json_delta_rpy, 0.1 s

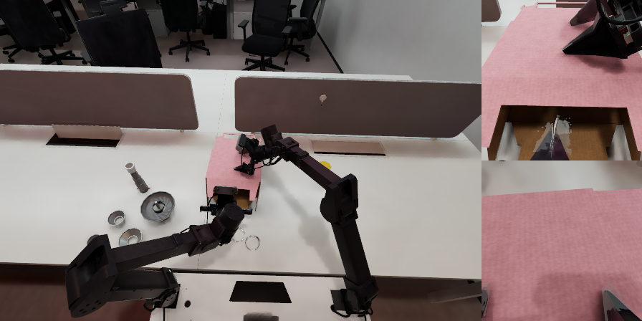R 468 84 133, 16 78 -60, 98 -19 0, 87. L 289 118 143, 92 -4 -39, -5 -100 -1, 0. Camera -100 75 817, 64 0 -77, 2 -100 2

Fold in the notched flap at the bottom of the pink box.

{"right": {"position": {"x": 0.3, "y": 0.8, "z": -0.7}, "rotation": {"roll": 0.2, "pitch": 0.0, "yaw": 0.1}, "grip": 1.00}, "left": {"position": {"x": 13.2, "y": -2.1, "z": -3.1}, "rotation": {"roll": -0.2, "pitch": -0.1, "yaw": 0.0}}}
